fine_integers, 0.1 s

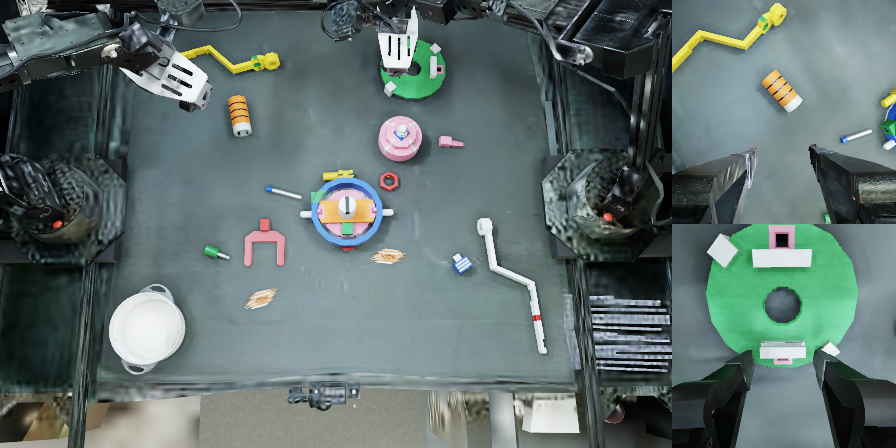R 282 -115 47, -1 2 -100, -100 6 1, 48. L 142 225 181, 15 -25 -96, -51 -85 14, 40. Camera -264 -1 990, 24 0 -97, -1 -100 0
28206,-11540,4659,-21540,22800,286,4833,14237,22465,18063,28258,-7523,3092,4021

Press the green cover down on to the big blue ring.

28162,-11582,4647,-21611,22826,166,4874,14237,22465,18063,28258,-7523,3091,4069
